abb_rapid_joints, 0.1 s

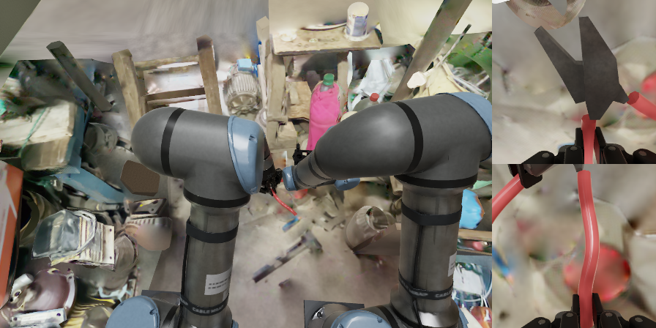R joints -77 -133 -118 -20 100 -75, 517 -197 97, -6 17 -98, 100 -5 -7, 15. L joints -100 -134 -110 -37 73 -46, 469 -64 102, -24 -25 -94, 62 -78 5, 14. Camera 42 -27 1102, 48 7 -87, 6 -100 -4
T_ROB_R: MoveAbsJ [-76.9,-133.3,-117.8,-20.5,100.2,-74.5], vmax, fine, tool0;
T_ROB_R: g_MoveTo 15.0;
T_ROB_L: MoveAbsJ [-99.9,-134.5,-110.1,-37.2,73.1,-45.9], vmax, fine, tool0;
T_ROB_L: g_MoveTo 13.7;

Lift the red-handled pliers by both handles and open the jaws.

T_ROB_R: MoveAbsJ [-81.9,-134.1,-125.1,-12.0,99.2,-77.9], vmax, fine, tool0;
T_ROB_R: g_MoveTo 0.1;
T_ROB_L: MoveAbsJ [-106.3,-136.7,-111.9,-30.5,71.7,-50.3], vmax, fine, tool0;
T_ROB_L: g_MoveTo 0.0;
